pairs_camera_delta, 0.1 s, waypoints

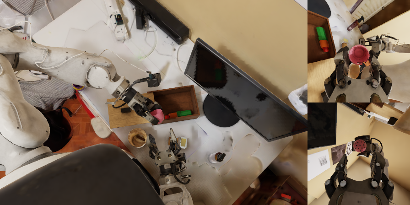R 25 106 851, -18 -92 35, -93 28 25, 73. L 10 53 871, 77 62 15, -13 38 -91, 54. Camera 1041, 0 -27 -96

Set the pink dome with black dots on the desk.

R: position x=+0 y=+0 z=-1 rotation rx=+0.1 ry=+0.0 rz=+0.1 grip=+1 | L: position x=+1 y=+0 z=+0 rotation rx=-0.2 ry=+0.1 rz=-0.2 grip=-41
